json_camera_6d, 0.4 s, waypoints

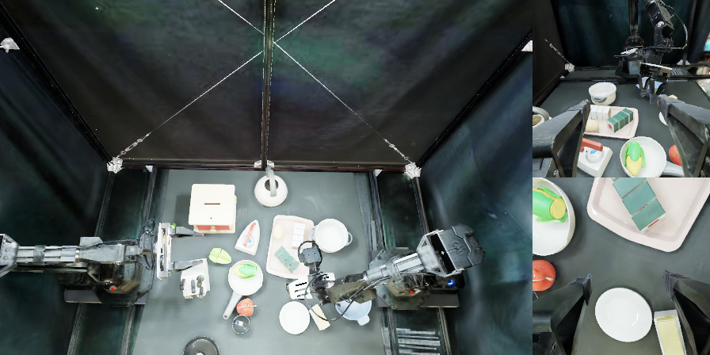R 102 339 1126, -35 15 92, 92 -10 37, 68. L -187 198 988, 100 -6 5, 7 90 -43, 68. Camera 1257, 2 -43 -90
{"right": {"position": [0.102, 0.339, 1.126], "rotation": [-0.148, -0.984, 0.099, 0.924, -0.102, 0.368], "gripper": 0.068}, "left": {"position": [-0.187, 0.198, 0.988], "rotation": [0.015, -0.429, -0.903, 0.073, 0.901, -0.427], "gripper": 0.068}}

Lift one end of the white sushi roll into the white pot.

{"right": {"position": [0.103, 0.300, 1.127], "rotation": [-0.076, -0.991, 0.114, 0.947, -0.036, 0.319], "gripper": 0.060}, "left": {"position": [-0.187, 0.198, 0.988], "rotation": [0.015, -0.429, -0.903, 0.073, 0.901, -0.427], "gripper": 0.068}}
